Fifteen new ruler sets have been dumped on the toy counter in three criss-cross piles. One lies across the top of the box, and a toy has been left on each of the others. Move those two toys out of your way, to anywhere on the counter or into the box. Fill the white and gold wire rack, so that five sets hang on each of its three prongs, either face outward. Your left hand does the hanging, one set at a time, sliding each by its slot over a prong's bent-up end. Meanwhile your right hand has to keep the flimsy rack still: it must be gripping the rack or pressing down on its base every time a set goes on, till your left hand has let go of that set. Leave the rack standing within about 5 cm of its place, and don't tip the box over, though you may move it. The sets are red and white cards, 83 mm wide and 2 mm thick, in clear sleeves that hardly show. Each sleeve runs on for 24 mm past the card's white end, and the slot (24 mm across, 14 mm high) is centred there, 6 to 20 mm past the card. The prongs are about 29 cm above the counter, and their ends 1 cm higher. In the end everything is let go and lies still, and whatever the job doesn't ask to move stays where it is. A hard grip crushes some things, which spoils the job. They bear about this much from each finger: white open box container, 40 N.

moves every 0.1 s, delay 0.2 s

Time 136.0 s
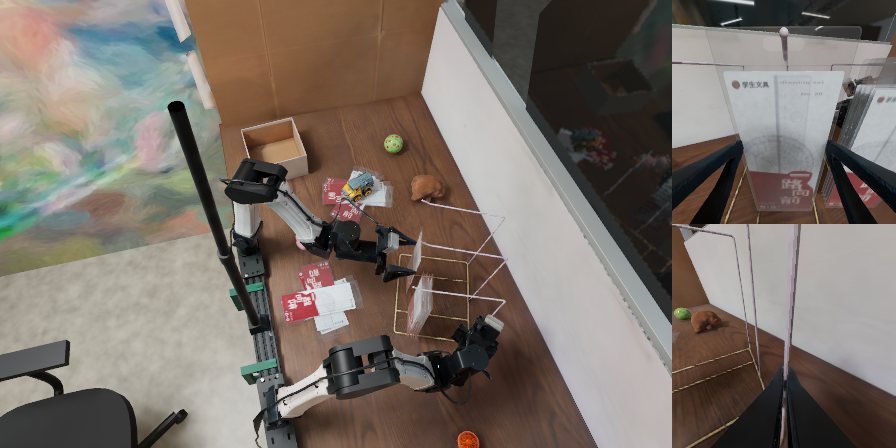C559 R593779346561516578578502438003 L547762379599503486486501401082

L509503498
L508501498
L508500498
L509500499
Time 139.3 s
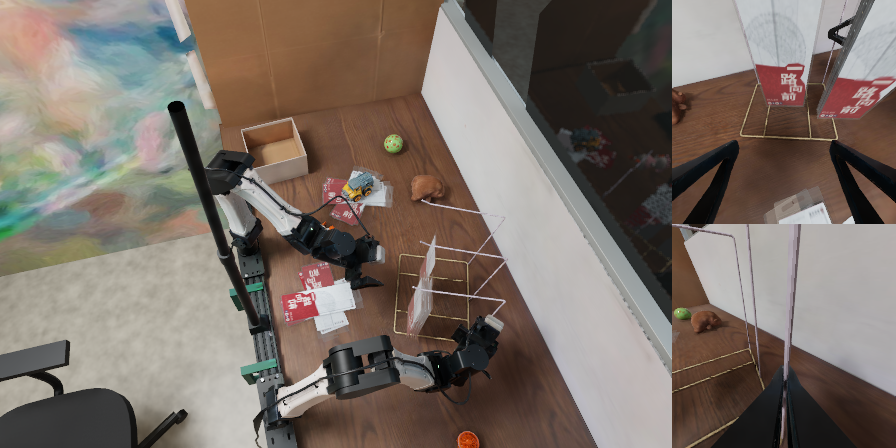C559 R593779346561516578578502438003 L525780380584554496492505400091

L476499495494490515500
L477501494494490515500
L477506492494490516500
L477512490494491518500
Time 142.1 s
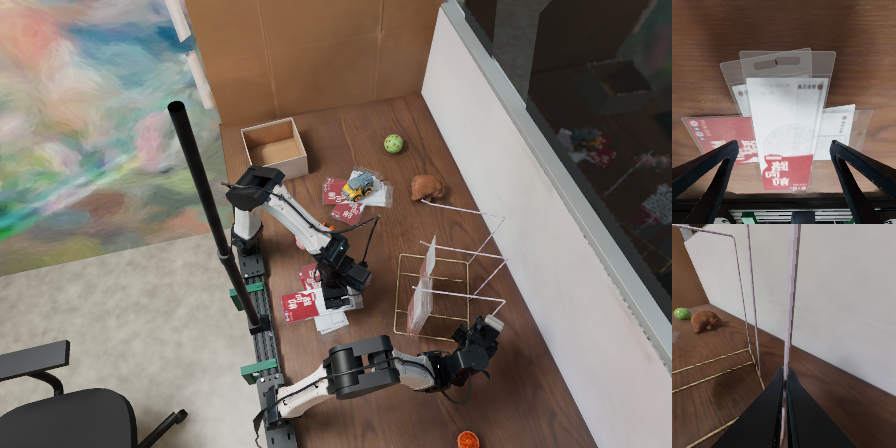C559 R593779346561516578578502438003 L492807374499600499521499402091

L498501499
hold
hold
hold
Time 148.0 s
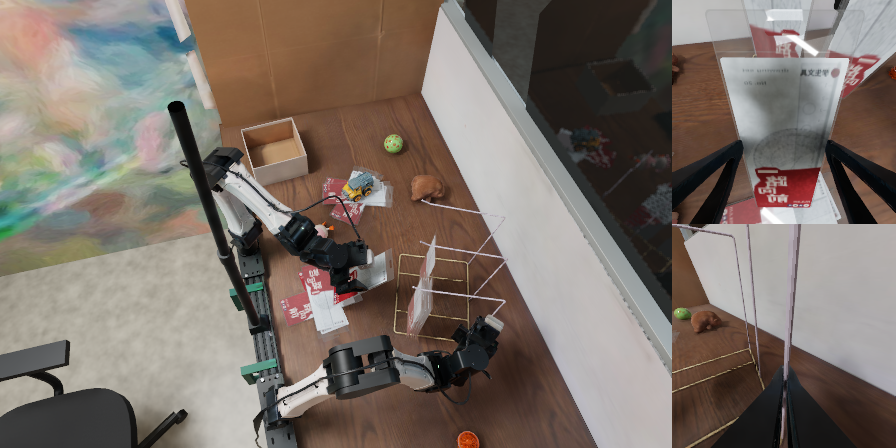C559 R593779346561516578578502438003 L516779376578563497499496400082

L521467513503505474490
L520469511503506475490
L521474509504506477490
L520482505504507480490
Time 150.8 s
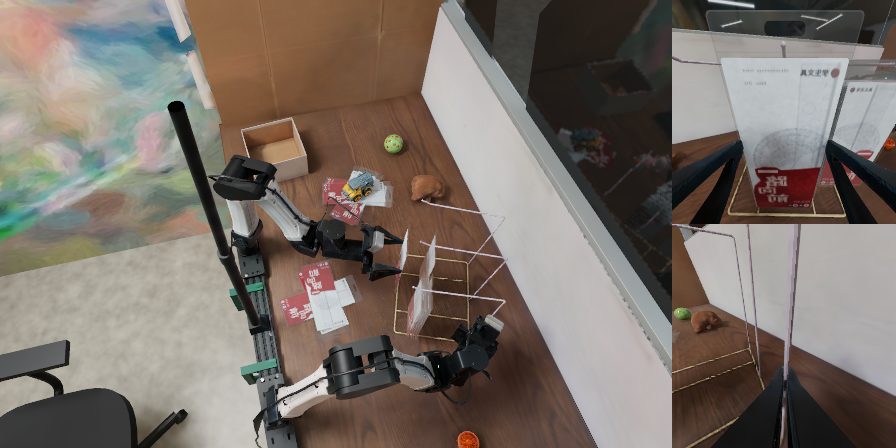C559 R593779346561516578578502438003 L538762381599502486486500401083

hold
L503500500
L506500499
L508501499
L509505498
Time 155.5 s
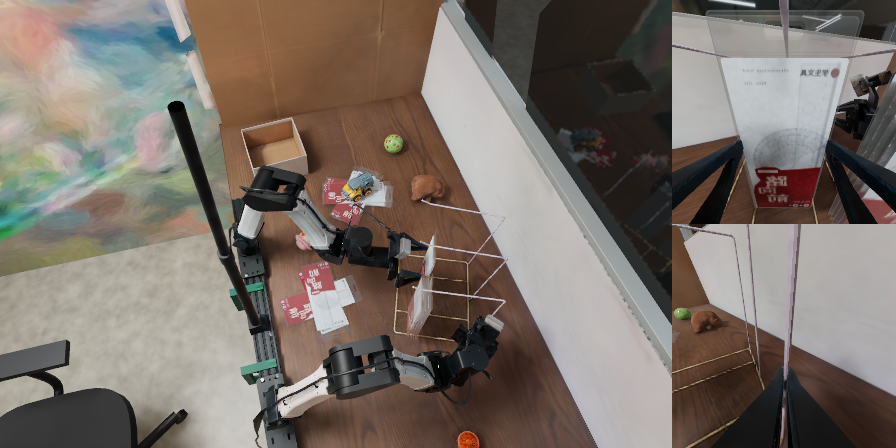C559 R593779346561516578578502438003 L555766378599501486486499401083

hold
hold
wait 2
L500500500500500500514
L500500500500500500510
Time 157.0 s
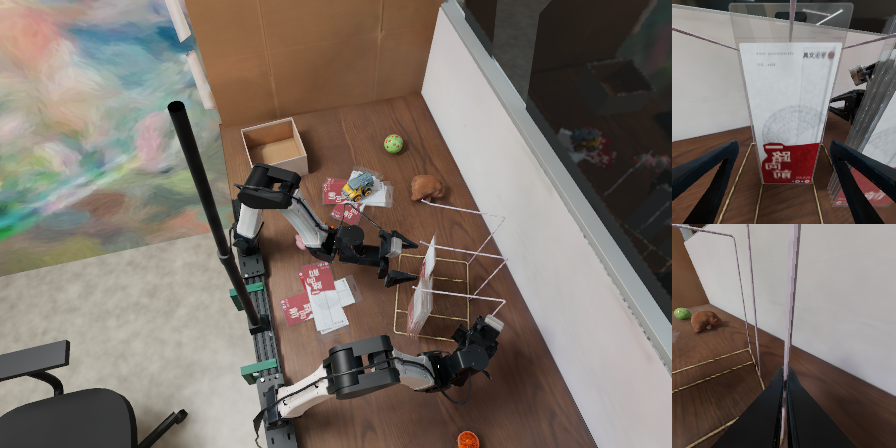C559 R593779346561516578578502438003 L546769381599507486486500401091

L465501491502516514500
L467506492502517515500
L467507492503518515500
L467507490504519514500
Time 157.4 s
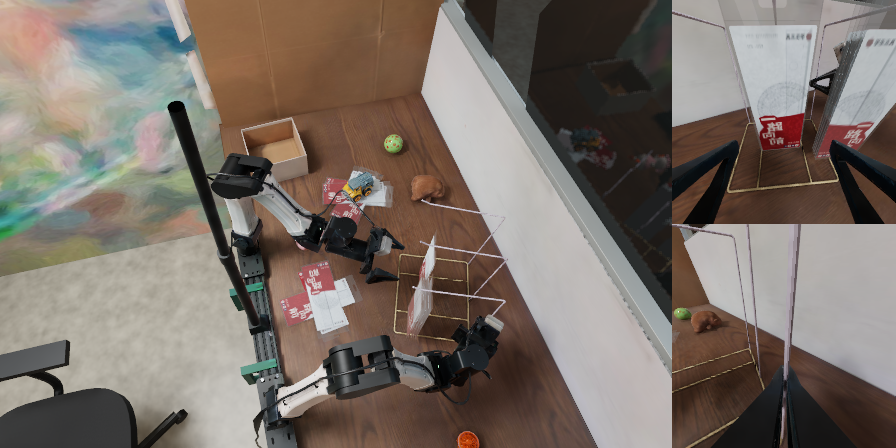C559 R593779346561516578578502438003 L536772380592528474473500404091

L469505489505519513500
L472501488506520511500
L476495488507520509500
L478493488508520507500
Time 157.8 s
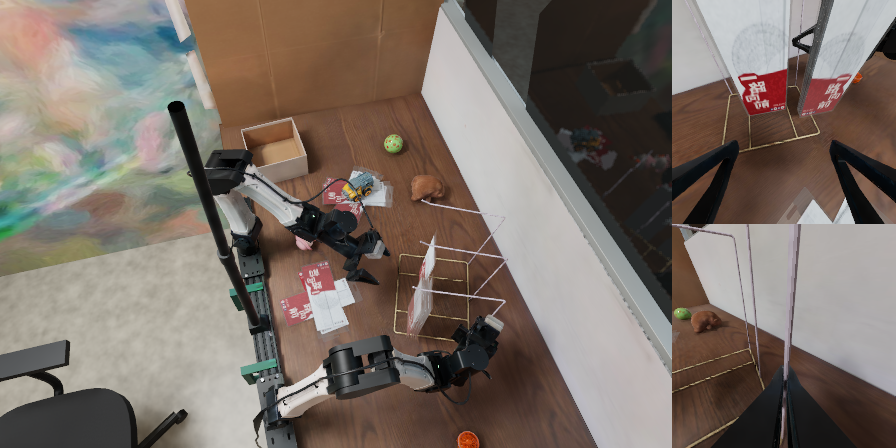C559 R593779346561516578578502438003 L525780379576552462458496409091

L478494488508520507500
L478496489509520507500
L479497490510520506500
L480499490511520506500
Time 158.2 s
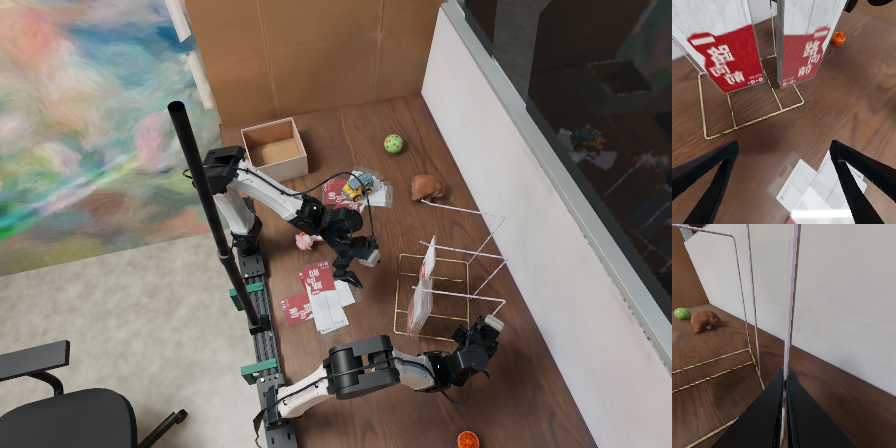C559 R593779346561516578578502438003 L517784377560567456445494417091

L480503490512520507500
L480508490513520507500
L480510489514520507500
L479511489515521507500
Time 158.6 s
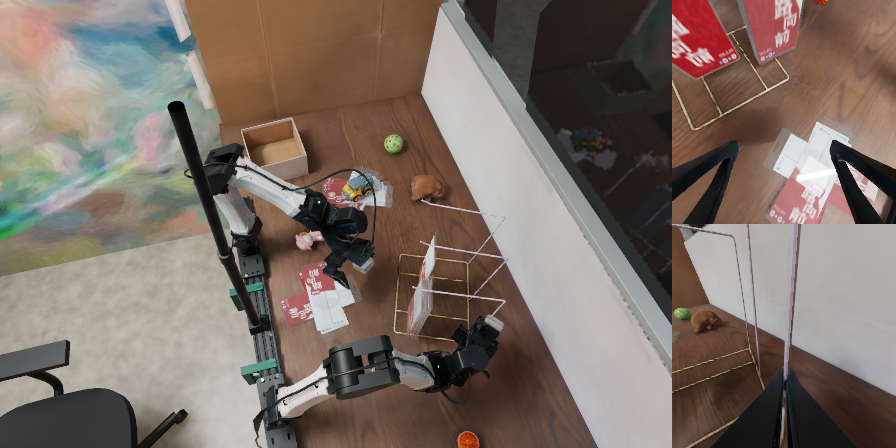C559 R593779346561516578578502438003 L510785377541580456433494426091

L480512491516520507500
L481514493517520506500
L482515494517519505500
L483516496518519504500
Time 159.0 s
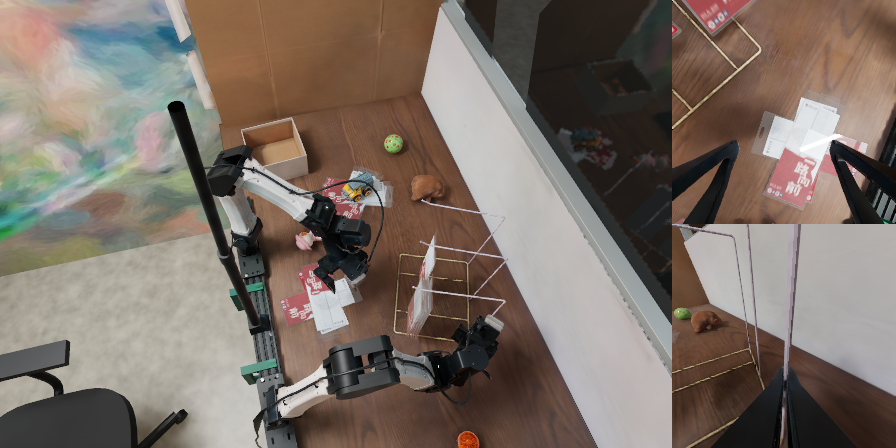C559 R593779346561516578578502438003 L501790374518591464419493442091

L483516497519519504500
L483517497520519504500
L484518497520519503500
L485519498519517502500
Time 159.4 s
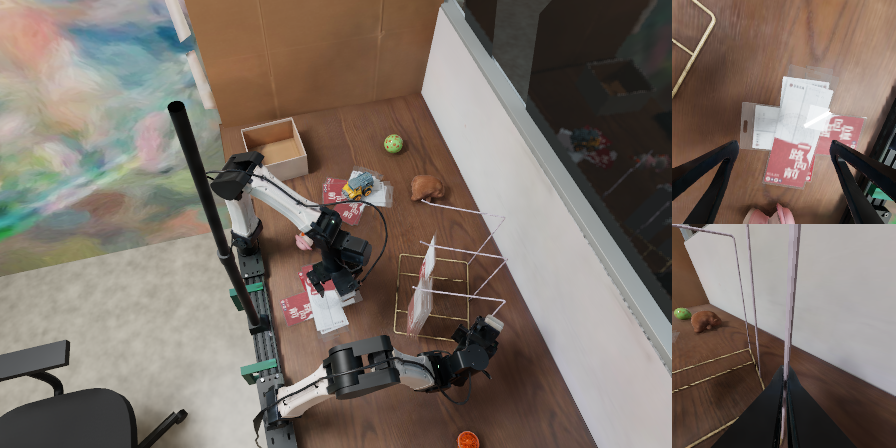C559 R593779346561516578578502438003 L495795372506597476411494455091

L488518499518515501500
L491514501515512501500
L496512501510508499500
L498511501505505498500
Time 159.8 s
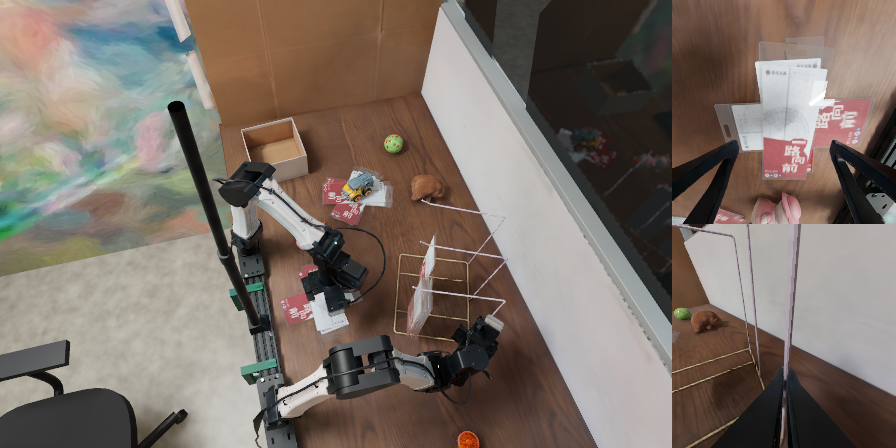C559 R593779346561516578578502438003 L489802370497600495404495471091

L498510500503504498500
L495512501503503500500
L492515502504503501500
L491516503504503501500
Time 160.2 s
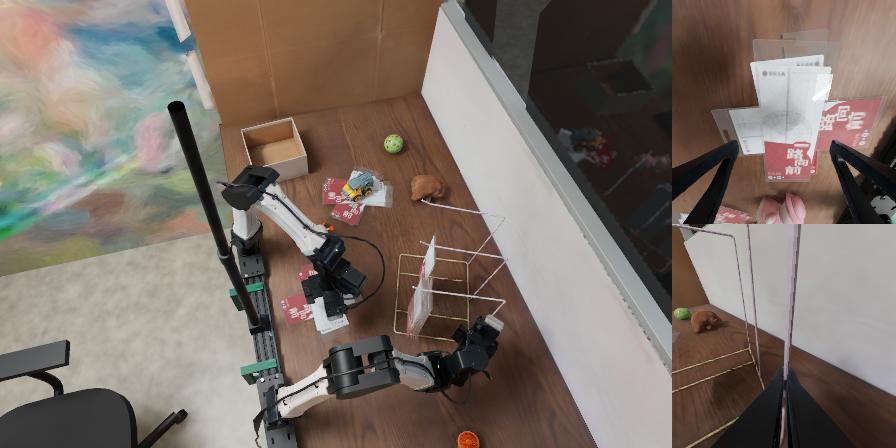C559 R593779346561516578578502438003 L490803370498600497404498473091

L490516503504503501500
L489513504503503502500
L490510504503502502500
L491508504503502501500
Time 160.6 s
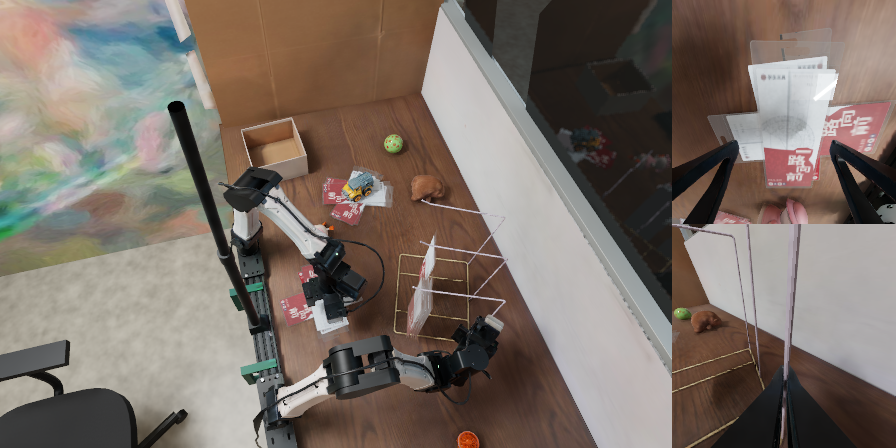C559 R593779346561516578578502438003 L490806369499600498404498473091

L491508504503502501500
L491507504503502501500
L490507504503502501500
L493505503503502501500
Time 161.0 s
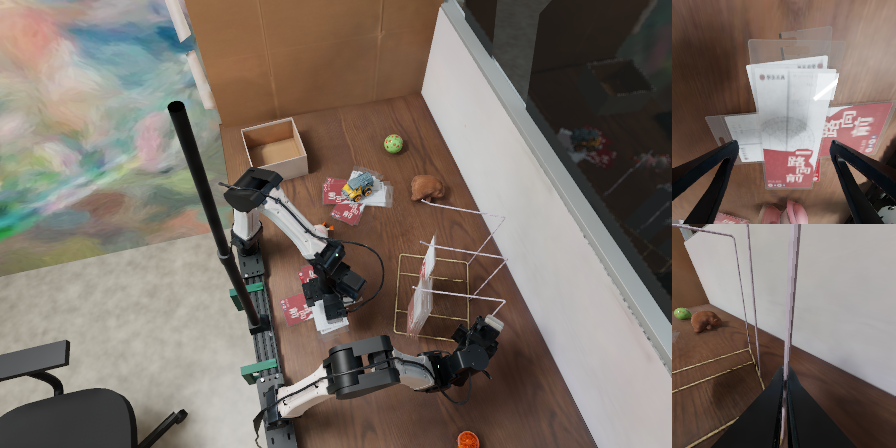C559 R593779346561516578578502438003 L490806369498600498404498474091

L497503502
hold
hold
hold
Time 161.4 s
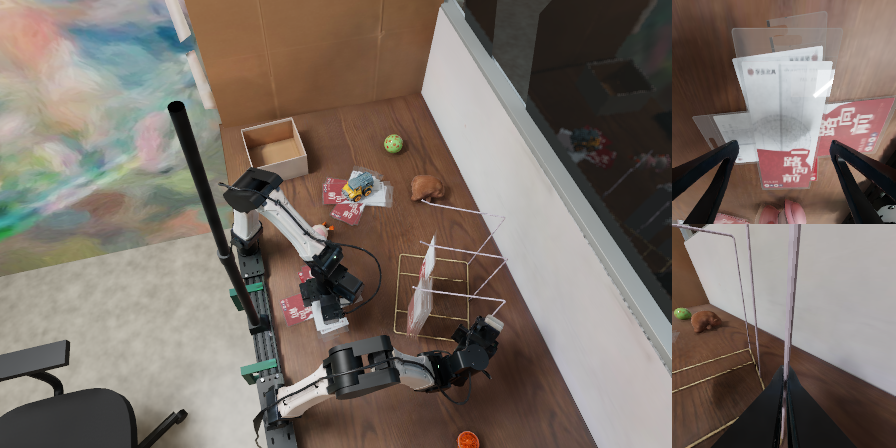C559 R593779346561516578578502438003 L488808370498600500403498475091

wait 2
L499506500
L498511499
L497513500500499501500
L497510500
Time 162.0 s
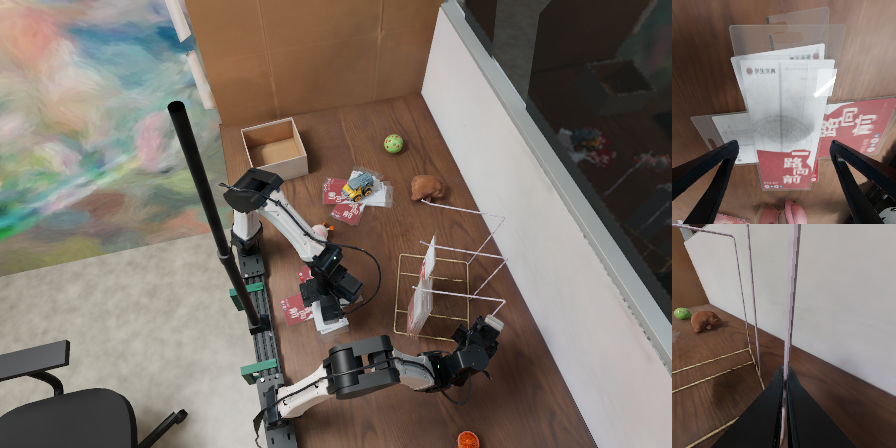C559 R593779346561516578578502438003 L488810370498600501403498475091

L498508500
L499508499
L499506499
L499506500
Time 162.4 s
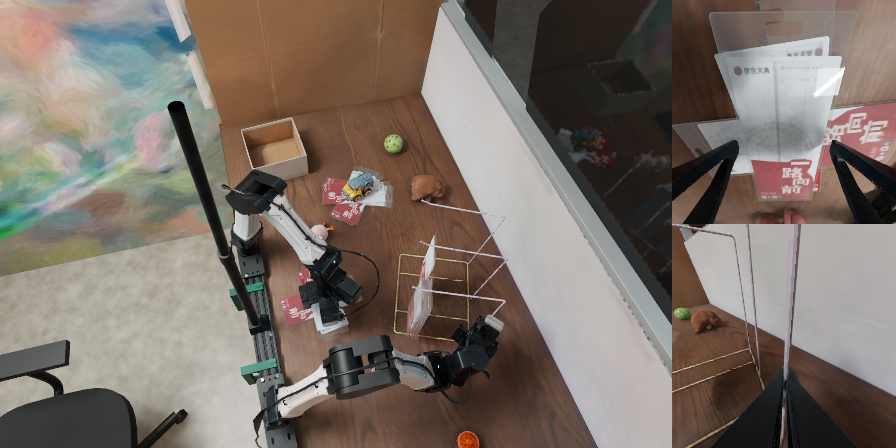C559 R593779346561516578578502438003 L487813370497600501403498476091

L500507500
L500506500
L499505500
L499504501
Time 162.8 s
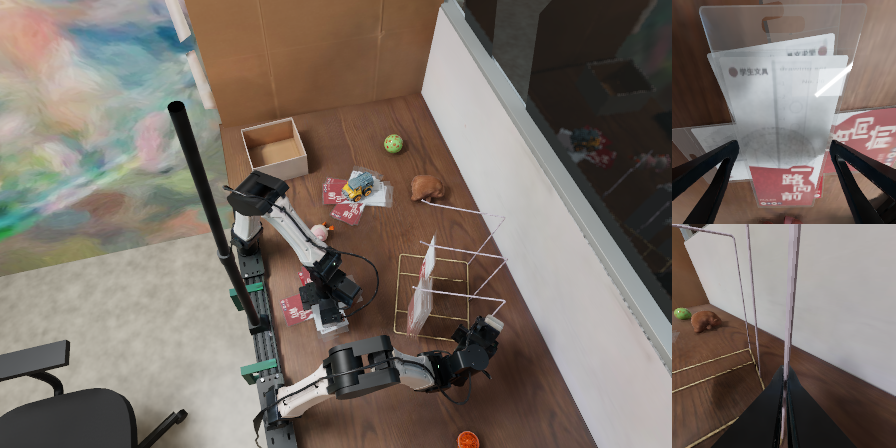C559 R593779346561516578578502438003 L487814370498600501403498476091

L498504501
L498504501
L498504501
L498504501
L498504501
L498503501
L498503501
L498503501
L498503501
L498503501
L498503501
L498503501500499501483
L498503501500499501483
L497503502500499501491
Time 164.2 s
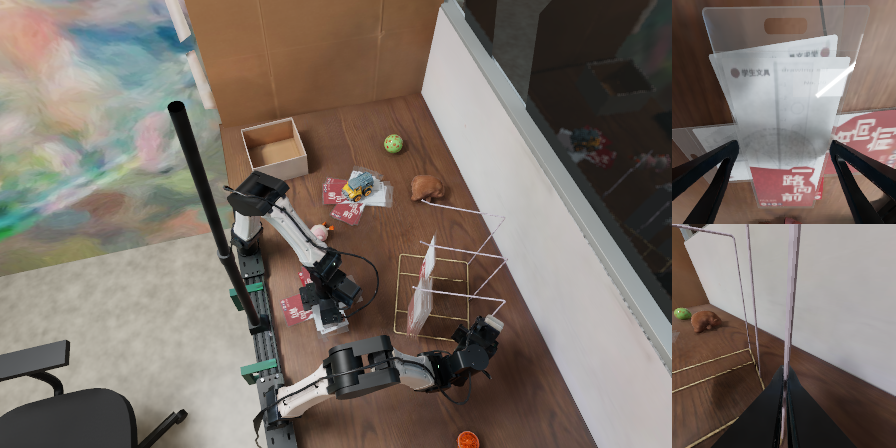C559 R593779346561516578578502438003 L488815370499600500403499475083

L497503502500499501491
L497495502501499501491
L497486502
L499473501499499501490
L501461499
L512452495490494495490
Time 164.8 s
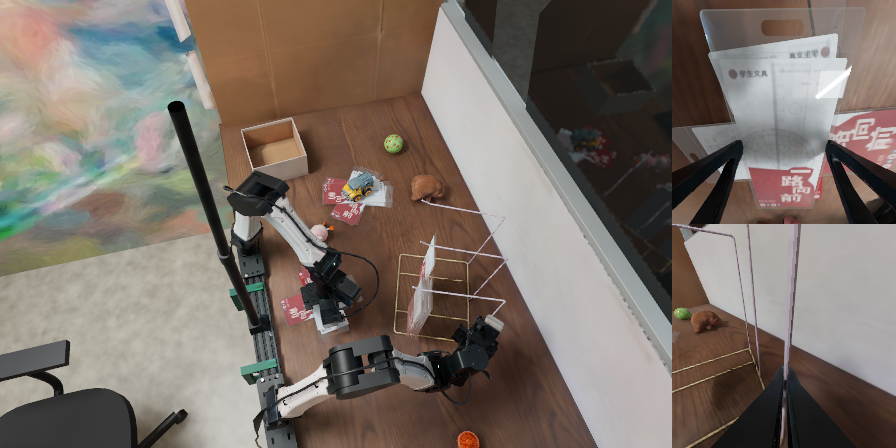C559 R593779346561516578578502438003 L487814371497600502403497475082

L526444488482488488490
L531442489477484486490
L531444492476482487490
L529449494476482487490
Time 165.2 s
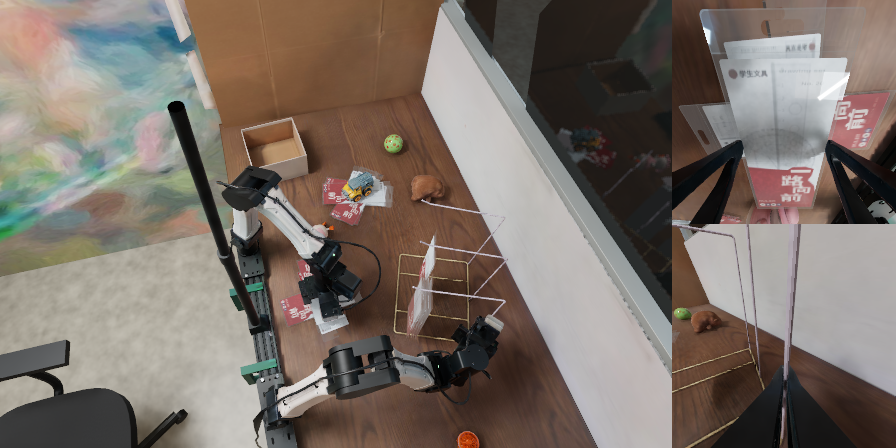C559 R593779346561516578578502438003 L488804372498600495406497467082

L528452494475483487490
L524455497476484486490
L519459500477484487490
L517462502479484487490
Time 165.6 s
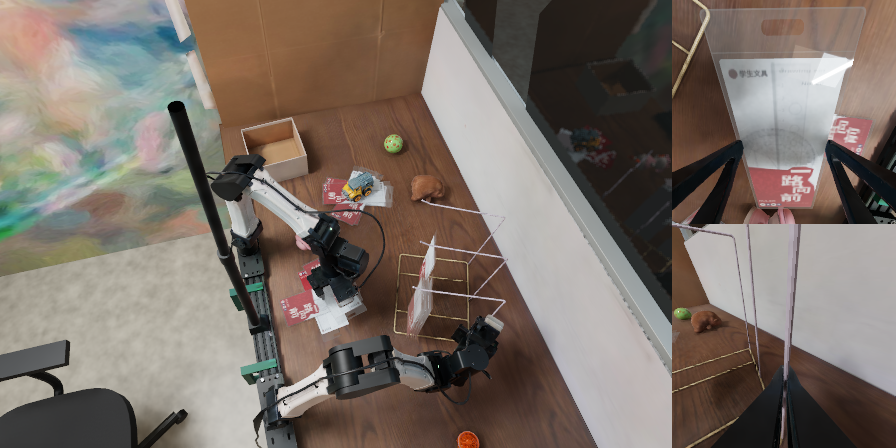C559 R593779346561516578578502438003 L497794371514596475414500450082

L518463503479484487490
L518464504480484486490
L518464505480484486490
L517464505481484485490
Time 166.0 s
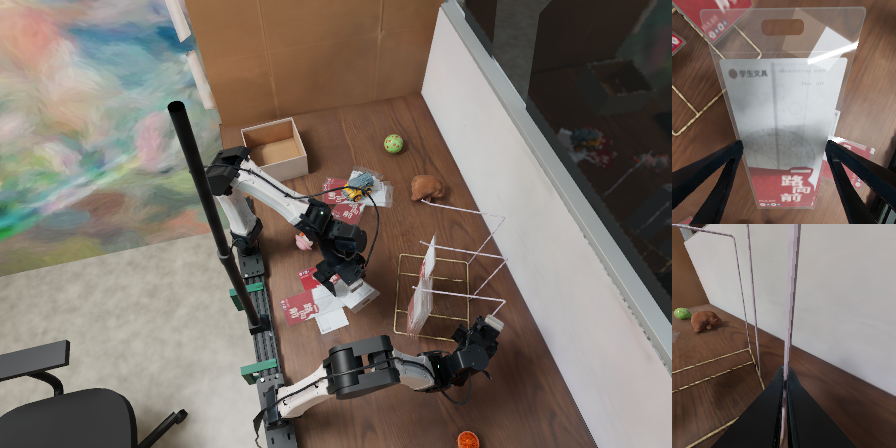C559 R593779346561516578578502438003 L503788372531588463422501437082

L518464507481484484490
L517465508482484484490
L517467509484484484490
L518467509485484483490
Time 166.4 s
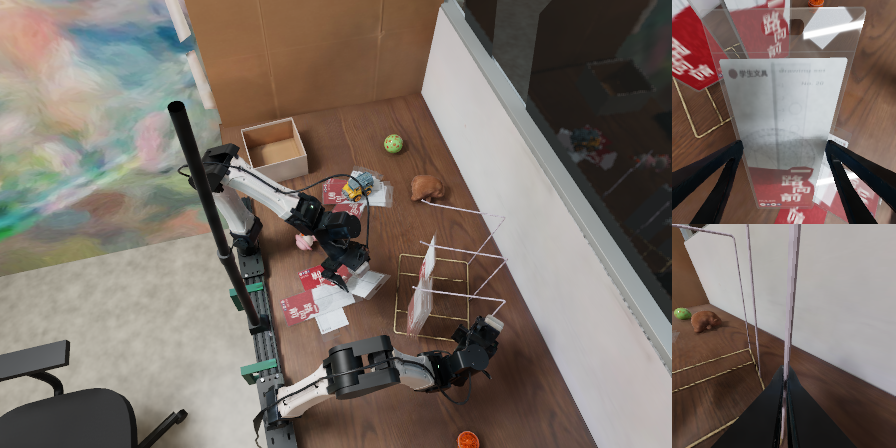C559 R593779346561516578578502438003 L511781374554571455436501423082

L519468512486483482490
L520468515488481481490
L520469516489481481490
L521469516490481481490
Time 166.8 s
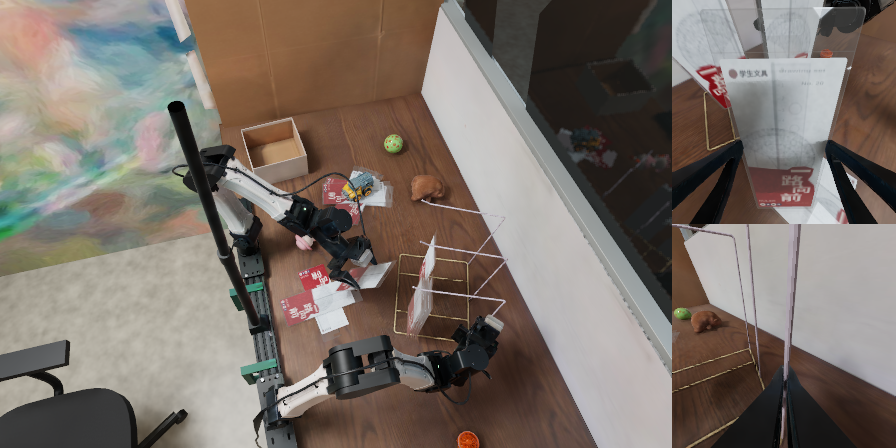C559 R593779346561516578578502438003 L518776374572552455447499415082

L521471516490481481490
L522476515492481482490
L521482514493481483490
L514487512496486489490
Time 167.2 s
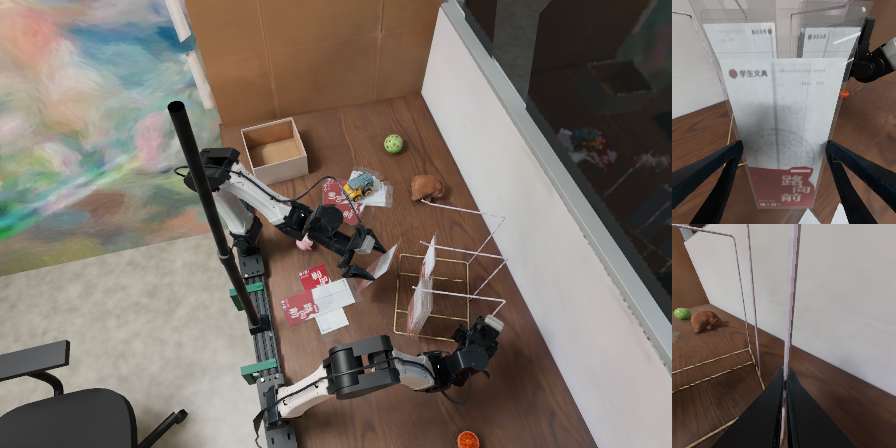C559 R593779346561516578578502438003 L525768377588530463461500408082

L513487512497486490490
L514483510497487487490
L515482508497488487490
L510488508499490492490
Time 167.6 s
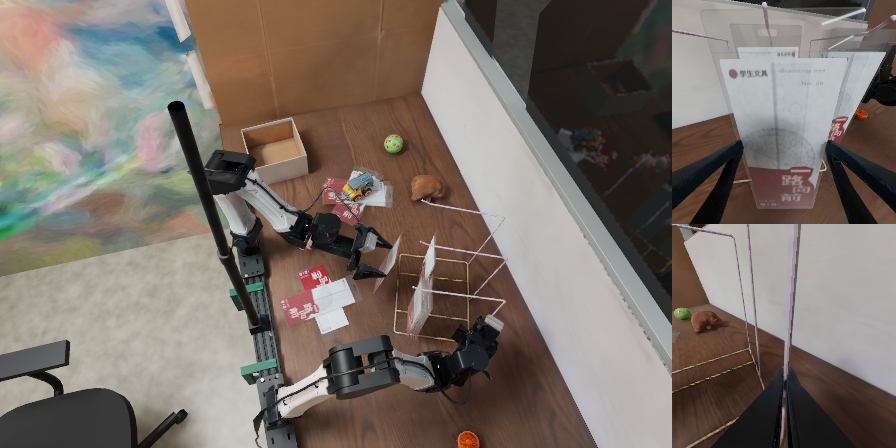C559 R593779346561516578578502438003 L531765379596513476475499403082

L509488507499493494490
L509484505499495494490
L510483503499496494490
L512480502499496493490
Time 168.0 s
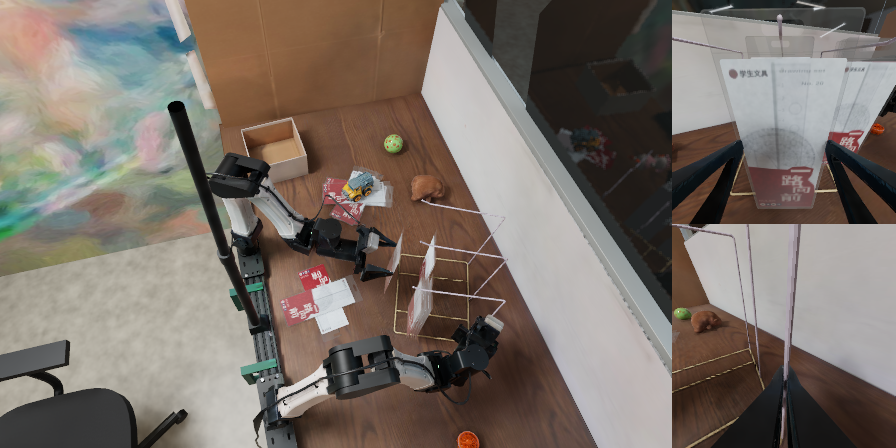C559 R593779346561516578578502438003 L534767381598509482482500402082

L514476501499497492490
L514474500499497492490
L511472501499498492490
L508473501499498493490
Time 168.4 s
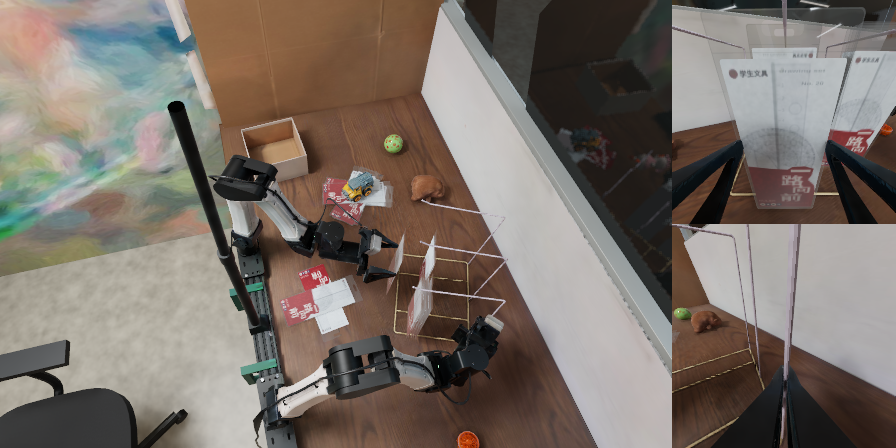C559 R593779346561516578578502438003 L535769381598509484484500401082

L507473501499498493490
L507473501499498493490
L507473501499498493490
L505478501499499494490
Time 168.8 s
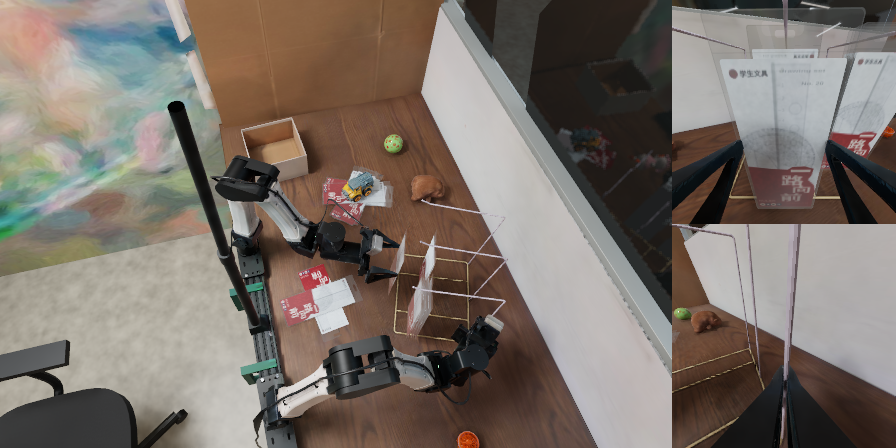C559 R593779346561516578578502438003 L536768381599508485485500401082

L502485501500499496490
L500489500
L499491500
L499492501
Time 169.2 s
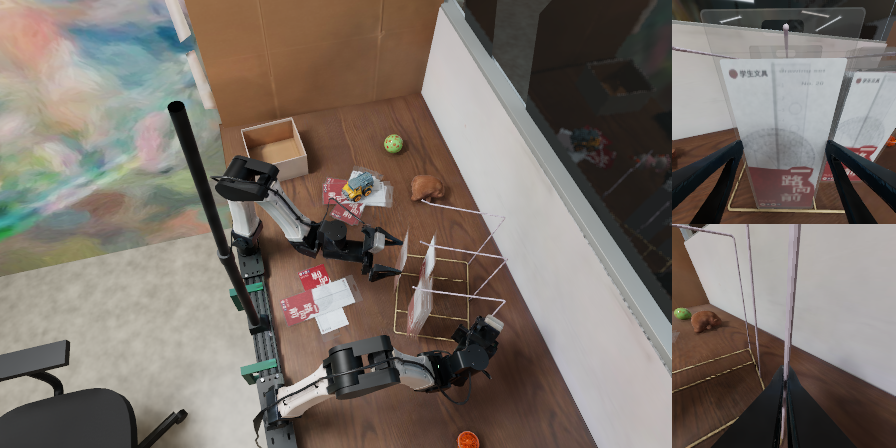C559 R593779346561516578578502438003 L538764381599504486486500401082

L500494501
L500497500
hold
hold
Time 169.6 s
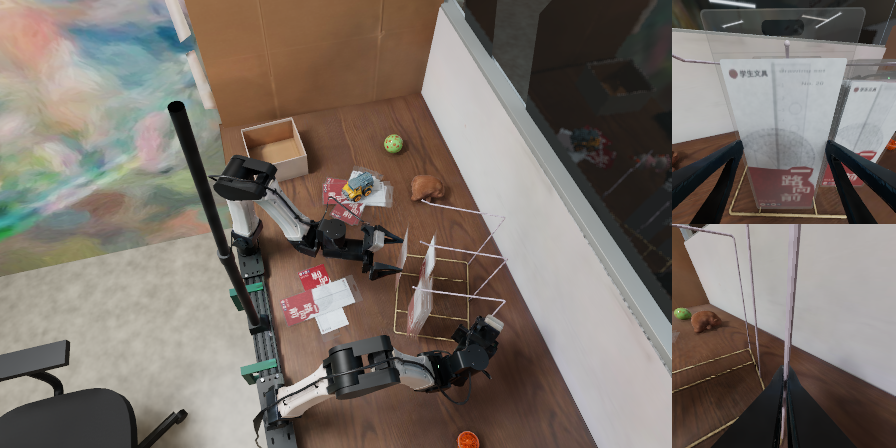C559 R593779346561516578578502438003 L538762381599502486486500401082

hold
L503501499
L506501499
L507501498
L508505498
L509510497502501503490
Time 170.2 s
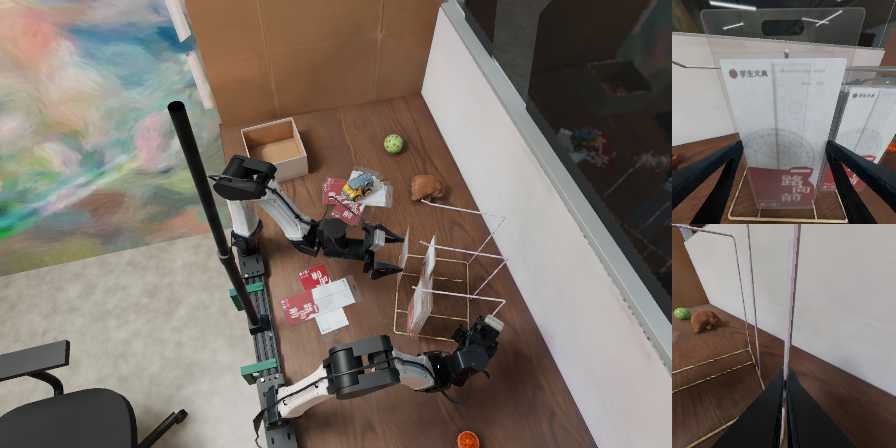C559 R593779346561516578578502438003 L539760381599500486486500401082

L510513497502501504490
L508515498502501504490
L506515500502501504490
L505515500502501504490
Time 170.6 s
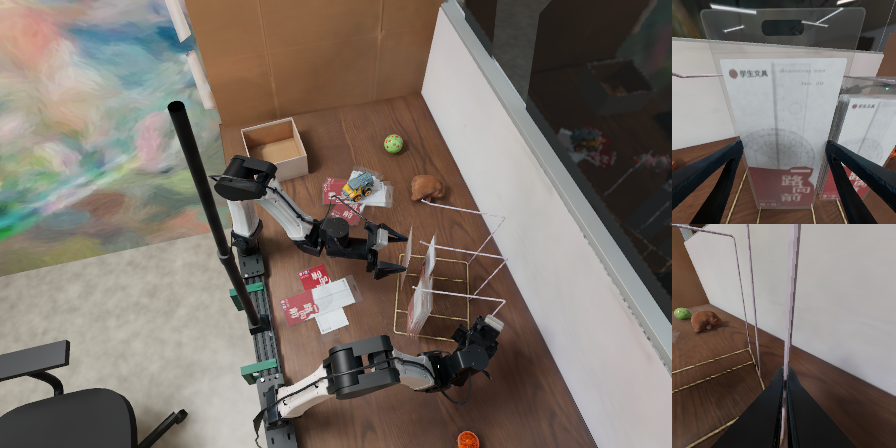C559 R593779346561516578578502438003 L541758380599499486486500401082

L504514500501501503490
L504514500501501503490
L504514500501501503490
L503511501
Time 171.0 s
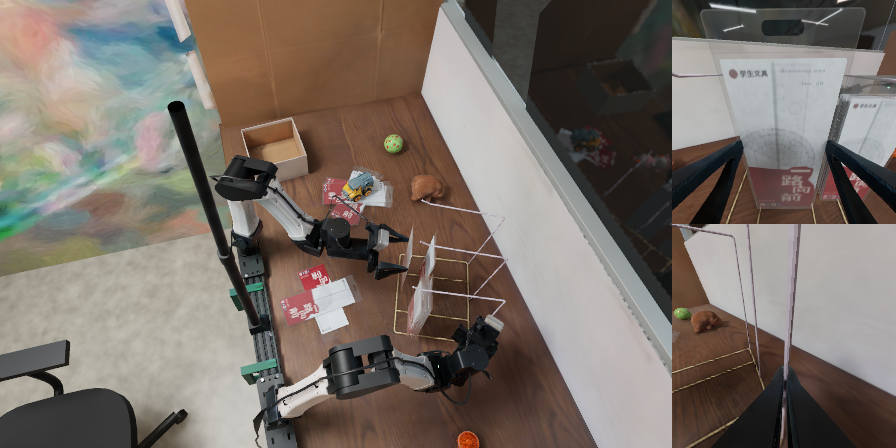C559 R593779346561516578578502438003 L541759380599500486486500401082

L501505500
hold
hold
hold
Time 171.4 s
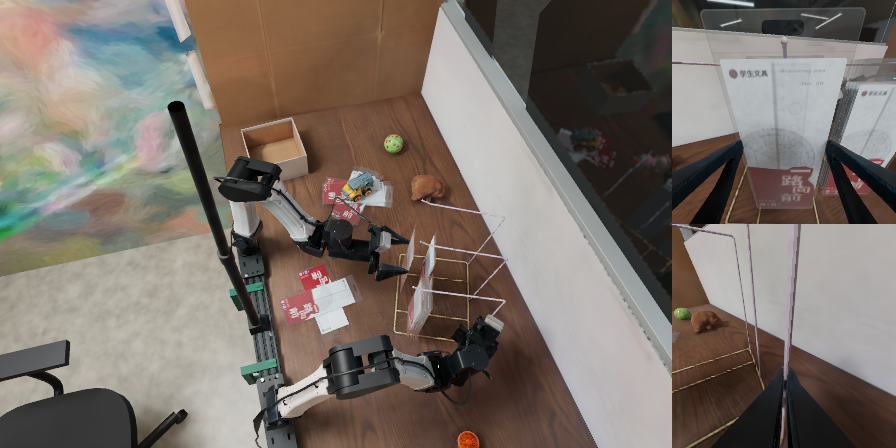C559 R593779346561516578578502438003 L542762380599503485485501401082

hold
L502501500
L504501500
L506501500
L507499500
L507498499
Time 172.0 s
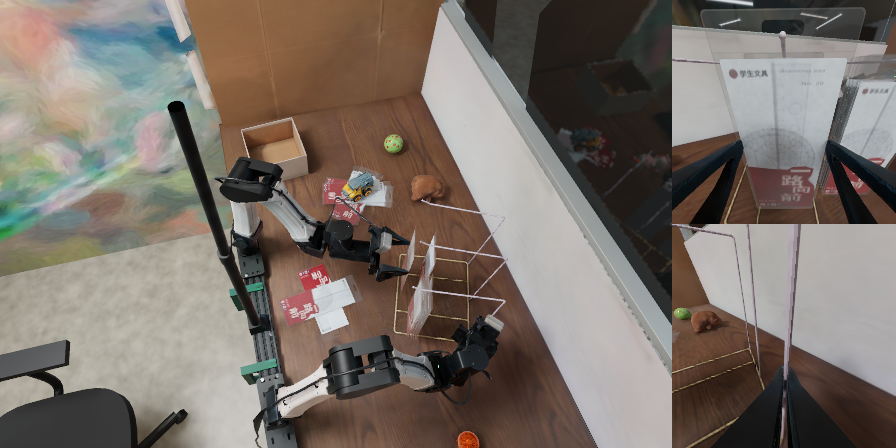C559 R593779346561516578578502438003 L542763380599503485485501401082

L506498499
L507500499
L508502499
L510504499
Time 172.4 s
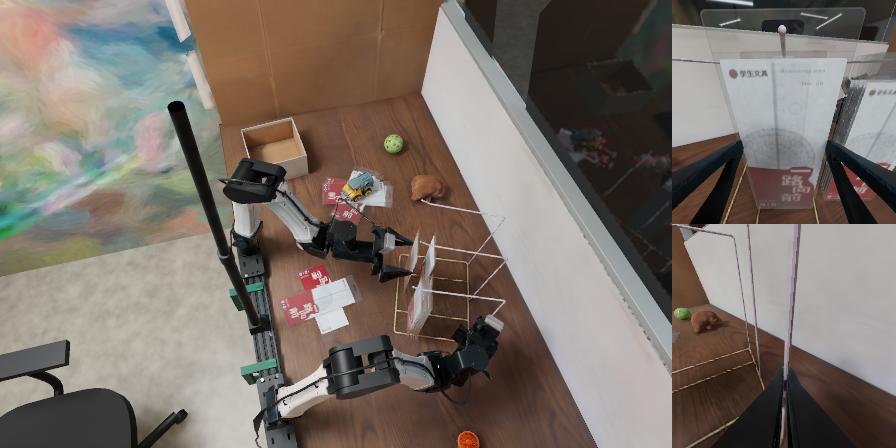C559 R593779346561516578578502438003 L545763379599503485485501401082

L511505499
L512506499
L511505499
L509504499
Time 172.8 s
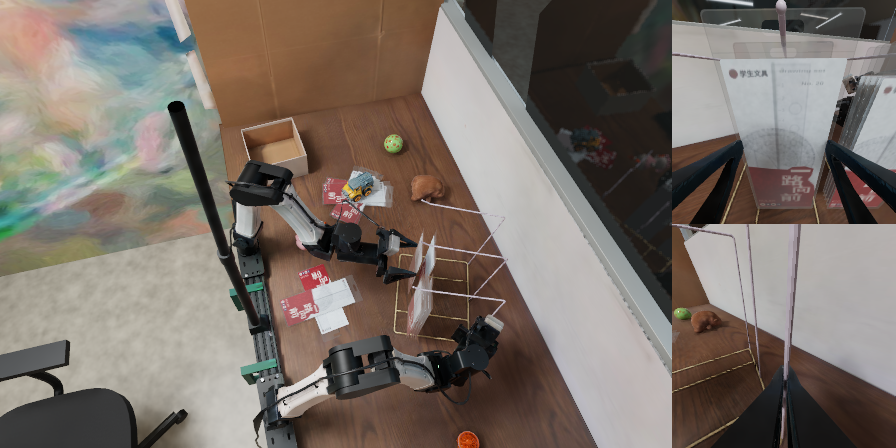C559 R593779346561516578578502438003 L548765379599503485485501401082

L506503499
L506502500
L507502499
L509502500
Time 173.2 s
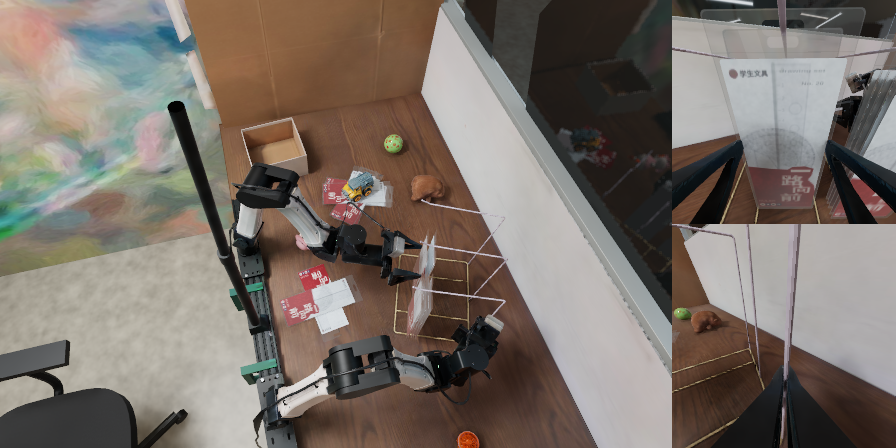C559 R593779346561516578578502438003 L551766379599503485485501401082

L507501499
L504500500
hold
hold
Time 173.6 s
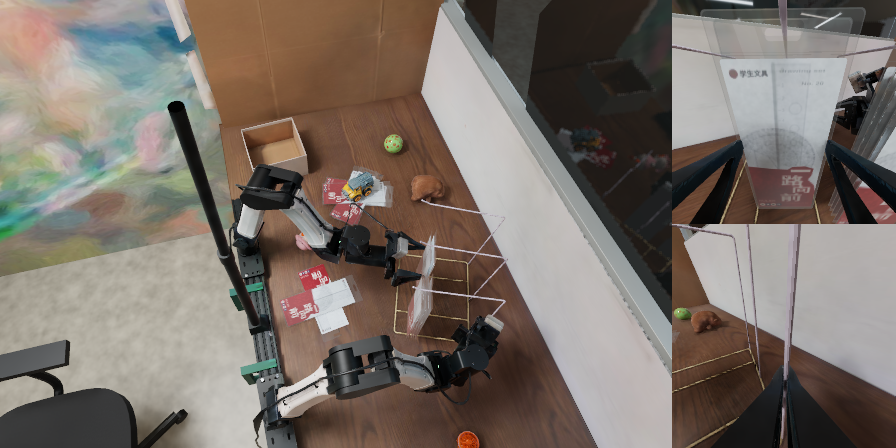C559 R593779346561516578578502438003 L553766378599502485485501401082

hold
L501500501500499501514
L501501500500499501510
L501501501500499500507
L500502501
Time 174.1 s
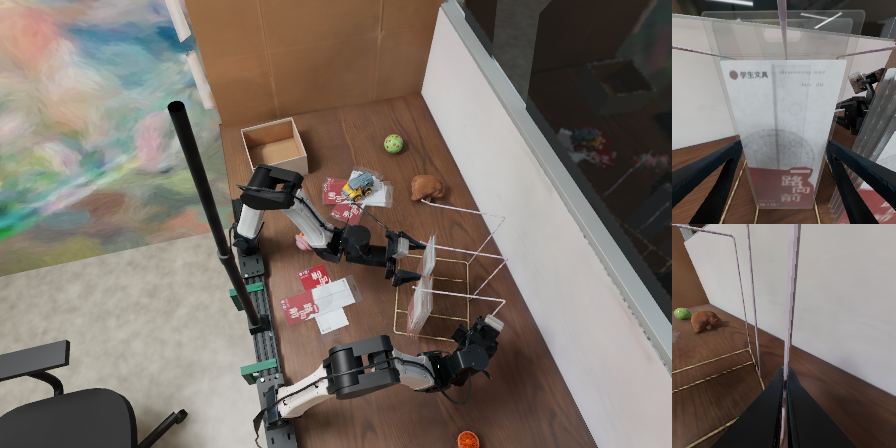C559 R593779346561516578578502438003 L553766378599502485485501401087

L491502502
L482502503
L469503504500499502500
L459501504500499503500
L458497503500496509500
